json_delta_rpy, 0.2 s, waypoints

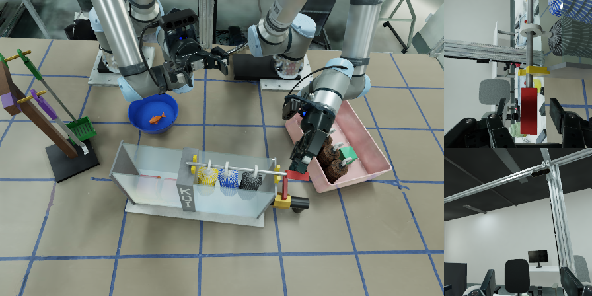R 495 8 434, 86 38 34, 41 -91 -4, 78. L 628 230 259, 85 -44 -29, -32 1 -95, 55. Camera 874 6 796, -50 7 -87, 2 100 7

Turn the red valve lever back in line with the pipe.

{"right": {"position": {"x": 0.2, "y": -0.8, "z": 0.6}, "rotation": {"roll": -0.1, "pitch": 0.0, "yaw": 0.0}}, "left": {"position": {"x": -12.9, "y": 5.9, "z": 7.5}, "rotation": {"roll": 0.4, "pitch": 0.1, "yaw": 0.0}}}
